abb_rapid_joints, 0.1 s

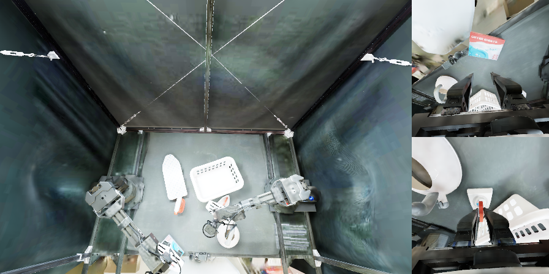R joints 17 17 7 -7 73 -37, -91 -94 76, 16 -9 -98, 53 85 0, 10. L joints -44 15 -6 7 81 73, -273 139 149, 10 -8 -99, 49 87 -2, 43. Camera -174 11 1146, 44 -1 -90, 2 -100 2
T_ROB_R: MoveAbsJ [17.1,17.0,7.2,-6.9,72.9,-37.0], vmax, fine, tool0;
T_ROB_R: g_MoveTo 10.0;
T_ROB_L: MoveAbsJ [-43.9,15.3,-6.0,7.0,81.3,73.0], vmax, fine, tool0;
T_ROB_L: g_MoveTo 42.5;

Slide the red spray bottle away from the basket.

T_ROB_R: MoveAbsJ [15.6,14.7,10.2,-3.2,74.0,-16.3], vmax, fine, tool0;
T_ROB_R: g_MoveTo 0.0;
T_ROB_L: MoveAbsJ [-54.1,8.5,2.6,21.9,72.4,49.3], vmax, fine, tool0;
T_ROB_L: g_MoveTo 50.2;
